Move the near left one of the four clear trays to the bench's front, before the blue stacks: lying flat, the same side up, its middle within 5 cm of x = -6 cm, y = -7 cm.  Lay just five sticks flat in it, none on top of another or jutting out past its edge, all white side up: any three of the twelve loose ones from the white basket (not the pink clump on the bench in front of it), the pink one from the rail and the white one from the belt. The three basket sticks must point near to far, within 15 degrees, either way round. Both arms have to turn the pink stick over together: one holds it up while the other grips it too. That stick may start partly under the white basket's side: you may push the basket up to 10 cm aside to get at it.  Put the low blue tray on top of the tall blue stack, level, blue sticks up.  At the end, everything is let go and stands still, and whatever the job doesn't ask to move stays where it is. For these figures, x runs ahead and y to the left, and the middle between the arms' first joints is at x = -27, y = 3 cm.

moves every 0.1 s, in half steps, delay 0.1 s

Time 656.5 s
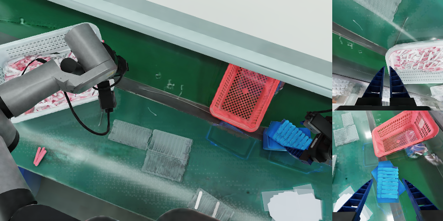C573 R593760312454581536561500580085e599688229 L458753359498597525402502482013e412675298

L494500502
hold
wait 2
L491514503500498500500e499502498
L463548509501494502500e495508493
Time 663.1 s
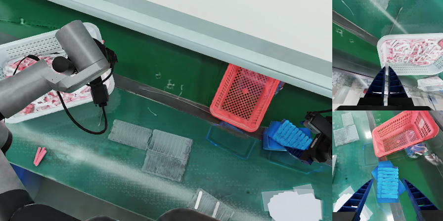C573 R593760312453581536561500580085e599688229 L453749360491595530404499472007e411675297

L651600381488524502500e574562512
L673600352489532500500e592566508
L684588329492536496500e602566500
L681572305494540494500e612562492
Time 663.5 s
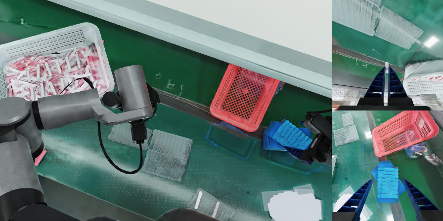C573 R593760312453581536561500580085e599688229 L484768336495597525401498489007e426687298

L673552293497542491500e615554485
L654532287500542487500e615546477
L631516293501542485500e608536470
L602504309501540485500e594526467
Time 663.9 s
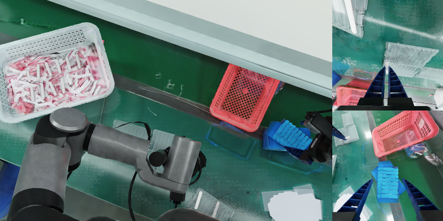C573 R593760312453581536561500580085e599688229 L520778290512596523402508519007e450698294

L573496339500532487500e578518468
L547492375500524489500e556512474
L525492426499516492500e533506484
L506496470499508498500e511500496
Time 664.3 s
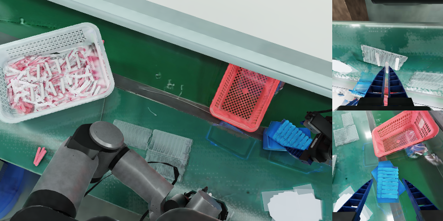C573 R593760312453581536561500580085e599688229 L531777266523595520407515535007e462701289

L501500496
hold
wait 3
L502504499499498498500
L502508499
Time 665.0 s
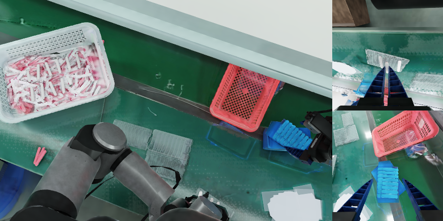C573 R593760312453581536561500580085e599688229 L532777264524595520408516537007e464701289

L500510500499496498500e512486509
L498512501e515480514
L499510504502498499500
L499508504
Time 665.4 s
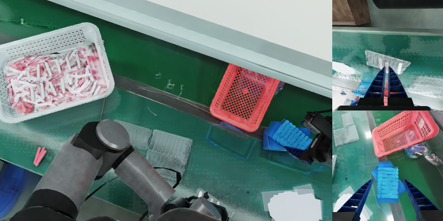C573 R593760312453581536561500580085e599688229 L532779264525595520408517534007e465699290

L502504499
Le506490506
Le506490506
hold
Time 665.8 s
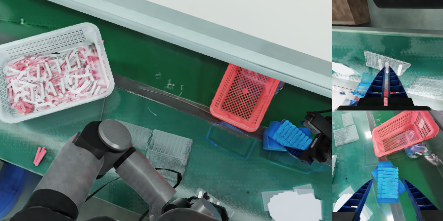C573 R593760312453581536561500580085e599688229 L532780264525595520407517534007e466699290

hold
L500500500499500498507
L500498500499500498507
L499482503500498500505
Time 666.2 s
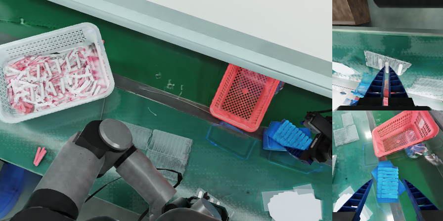C573 R593760312453581536561500580085e599688229 L532779264525595520408518534010e467698291

L498464501e523462522
L503472501e520464521
L502490506
hold
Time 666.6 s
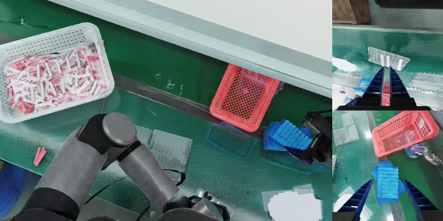C573 R593760312453581536561500580085e599688229 L532775264525595520407517533013e468693294

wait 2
L493502511501500502500e496496506
L478508540503500508500e482488515
L454514580503498516500e466476529
L432516619503494520500e448464539
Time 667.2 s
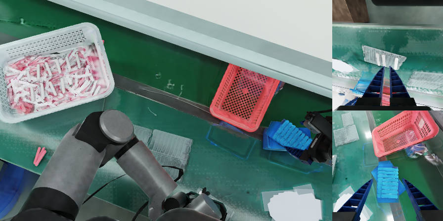C573 R593760312453581536561500580085e599688229 L528776269521596521407513534013e466691296

L416508646504490522500e434450547
L399496665504486522500e423440546
L391480672500484519500e413430541
L386464676499480515500e406422533
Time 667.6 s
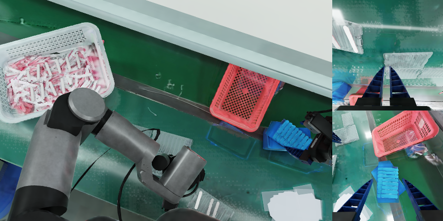C573 R593760312453581536561500580085e599688229 L510778297505597522404498528013e452681304

L386444671501478508500e404418521
L391428661500478500500e401416509
L397418648502476493500e404418498
L407410634505478490500e413424488
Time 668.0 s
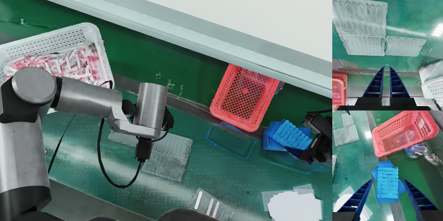C573 R593760312453581536561500580085e599688229 L485764333498598520401495513013e431664307

L418412616508482487500e423434480
L433420593508484487500e437446478
L447436567507488489500e455462480
L472458542506492492500e473476488
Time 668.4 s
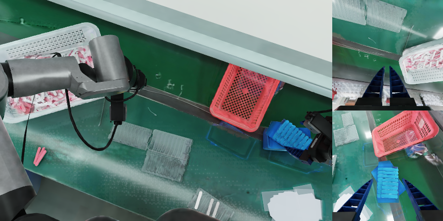C573 R593760312453581536561500580085e599688229 L472750351503597524400502503013e419653305

L489482517e490490495
L499496503
hold
hold
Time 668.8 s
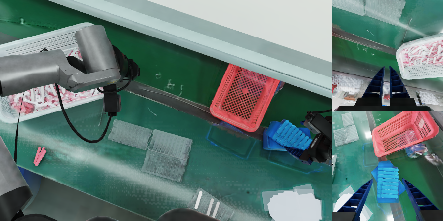C573 R593760312453581536561500580085e599688229 L469747354505596526400505501013e415651303

hold
L477518506498496501500e493508498
L415564517496488499500e474524488
L329610526494476500500e453540474
L259626521496470508500e441544466
L249606510500472513500e447538464
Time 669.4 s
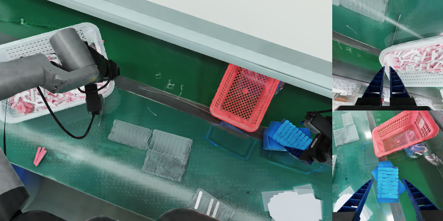C573 R593760312453581536561500580085e599688229 L441764360502597525401505489013e409656300

L317566497502482512500e465524472
L415528494500490506500e485510488
L484506497
hold
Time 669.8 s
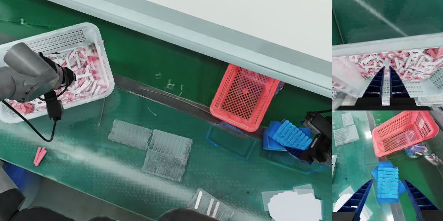C573 R593760312453581536561500580085e599688229 L418772359495597525402500480013e404660296

hold
hold
L503508501500500500507
L503514501500500500507
L499516498500500500505
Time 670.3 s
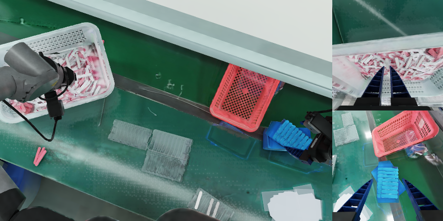C573 R593760312453581536561500580085e599688229 L419773360495597525402500480019e404661296

L497514497
L497512499
L497512499
L497512499
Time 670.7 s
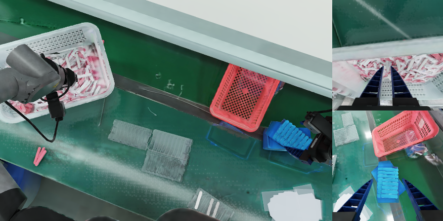C573 R593760312453581536561500580085e599688229 L419775360495597525402500480020e405662296

L499510496500498500500
L499506498
hold
hold
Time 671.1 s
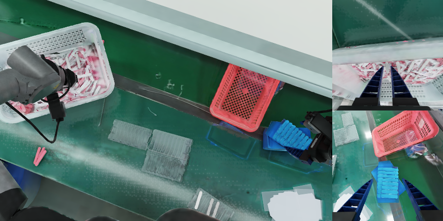C573 R593760312453581536561500580085e599688229 L419776360495597526402500479020e405663296

hold
L499502498500500500486
L499500498500500500485
L499500498500500500492
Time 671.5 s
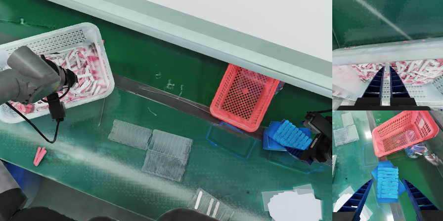C573 R593760312453581536561500580085e599688229 L419776359495597526402501479010e405663296

hold
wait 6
L503494503e501498502
L515476507498498501500e501494502
L531450517497496499500e498486501
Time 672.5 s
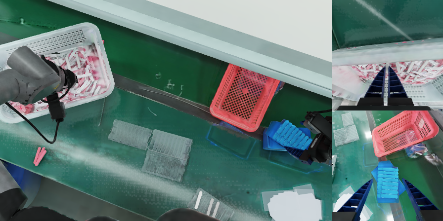C573 R593760312453581536561500580085e599688229 L419776359494597525402500479007e405662296

L548422528501496496500e498478501
L552400533501496496500e496472499
L552382533501496497500e496470499
L549370530e495468498
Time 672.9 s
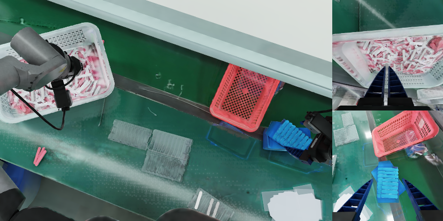C573 R593760312453581536561500580085e599688229 L427757363494597523403500475007e404657296

L541366521e492468494
L531370517504498499500e492470494
L523384511504498501500e494472494
L515408505e494478496
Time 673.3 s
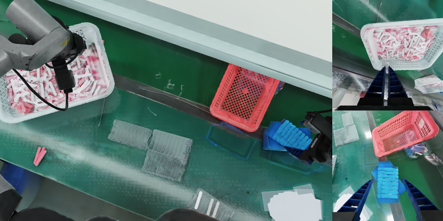C573 R593760312453581536561500580085e599688229 L433735366494597523403500474007e403652295

L510442503504500501500e496488495
L505476502e497494497
L503496501
hold
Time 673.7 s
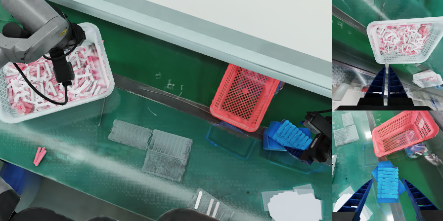C573 R593760312453581536561500580085e599688229 L434725366493597525404500474007e402650295

hold
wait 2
L508506497e503504503
L526532484495504504500e512516511
L554568466490508508500e529532522
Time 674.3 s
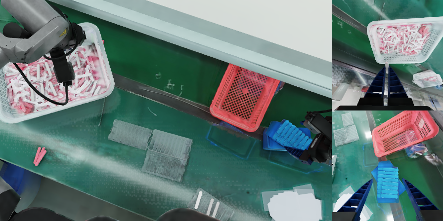C573 R593760312453581536561500580085e599688229 L436727366492597525403499474007e404652296

L583596447486512509500e543548532
L604614429487516511500e557562535
L624624407489520512500e571572534
L640626385491524512500e585580530
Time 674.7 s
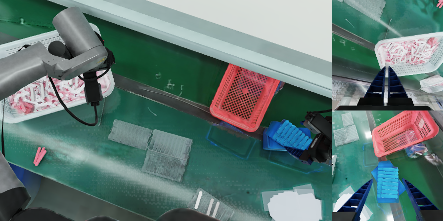C573 R593760312453581536561500580085e599688229 L452745355488597519402491481007e413661301

L650620367493528509500e597584521
L657608349498532505500e608584511
L660592333500534500500e612582499
L660572321502536493500e614576485
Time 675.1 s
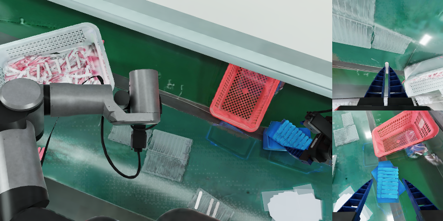C573 R593760312453581536561500580085e599688229 L487771324487597520401486502007e435679304

L652552317504534486500e610568474
L638532314502532480500e603558466
L619516320501530478500e592548461
L597502335499526479500e581538459
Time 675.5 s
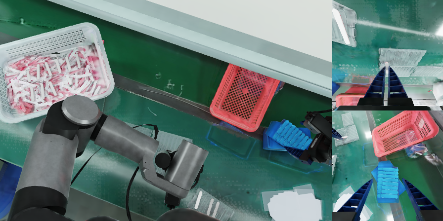C573 R593760312453581536561500580085e599688229 L516778288504597524403499523007e455691299

L575494359497520480500e565528462
L553492392497514484500e547520471
L529494437499510490500e528510482
L510496475501504496500e510504492
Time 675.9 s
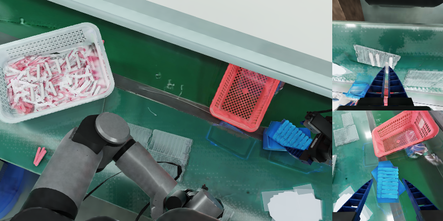C573 R593760312453581536561500580085e599688229 L527777267517596521406509533007e466695293

L502498495
hold
hold
hold
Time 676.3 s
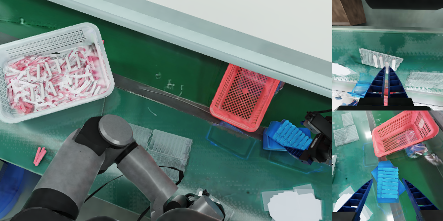C573 R593760312453581536561500580085e599688229 L528777266518596521406510534007e467696292

hold
L500506500
L500510500
L500512500e516478509
L500510500e524470513
L500508506
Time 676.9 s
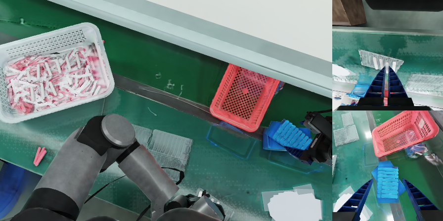C573 R593760312453581536561500580085e599688229 L528778265519596521406511533007e468695293

L499510504
L501508502
Le512486504
Le510486505
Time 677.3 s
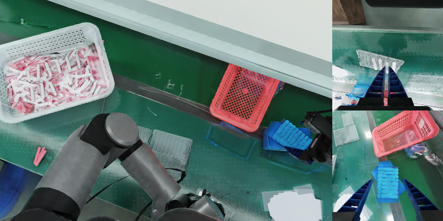C573 R593760312453581536561500580085e599688229 L528780266518596521406511533007e470692294

hold
hold
L500500500500500500507
L500498500500500500507
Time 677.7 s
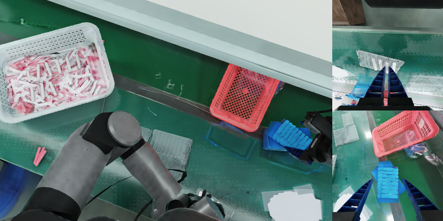C573 R593760312453581536561500580085e599688229 L528780266519596521406511534008e471691294

L500482500500500500505
L498464501e516464516
L501474502e515468514
L501490504
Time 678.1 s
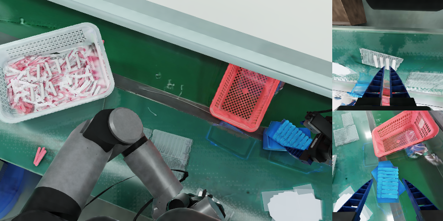C573 R593760312453581536561500580085e599688229 L528775266519596521406511534013e473688295

hold
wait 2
L504498511497492499500e494500502
L512494540494468496500e483502506
L521490584492436488500e466506512
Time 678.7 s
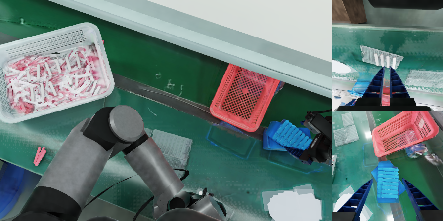C573 R593760312453581536561500580085e599688229 L529775267518596521405512528013e472687296

L519488625490408482500e450510513
L499486659487388481500e436512516
L471486684484374480500e427510515
L439486695486368479500e422508513
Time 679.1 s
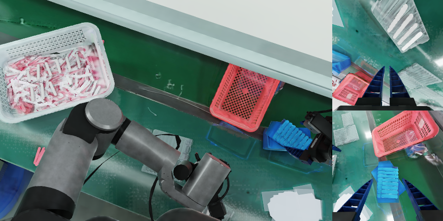C573 R593760312453581536561500580085e599688229 L530772299513596524417524450013e460688299

L410490691489370481500e420506509
L388492671490380482500e425504505
L384494640493398486500e433502502
L401494603494422489500e449500499
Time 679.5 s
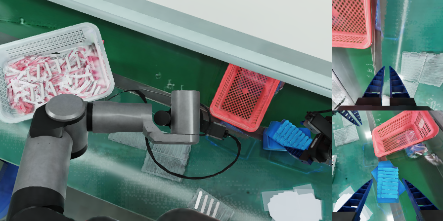C573 R593760312453581536561500580085e599688229 L513770330505597526478526406013e448689301

L436496559496452495500e470500498
L472500523499480498500e487500498
L493502505
hold
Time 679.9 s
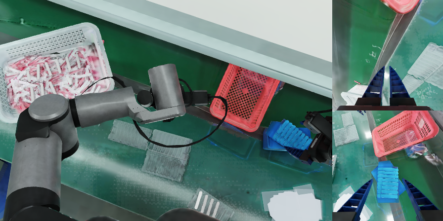C573 R593760312453581536561500580085e599688229 L502769341502597525508525403013e442689301

hold
hold
L492502524502488495500e495504498
L471504580512456485500e491512493
L428508644523418475500e485522486
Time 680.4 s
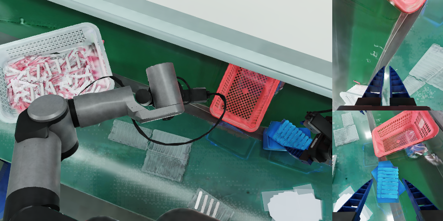C573 R593760312453581536561500580085e599688229 L501769345503596527516526405013e441690300

L374518667527398469500e478528480
L327532648525396474500e475530477
L320538604519410481500e480526479
L372532551511442490500e486518486
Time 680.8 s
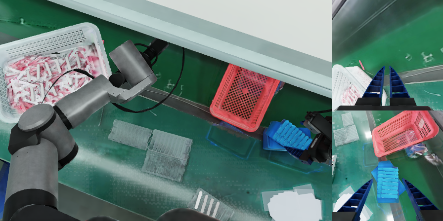C573 R593760312453581536561500580085e599688229 L470773379493588546580532450013e437694297

L448518514503476497500e495508493
L494506500
L504500501
hold
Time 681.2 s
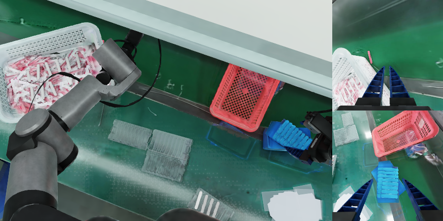C573 R593760312453581536561500580085e599688229 L463776380489588546585532459013e436696296

hold
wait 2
L478498493501500497538
L452500485501500497538
L429502480499500503525
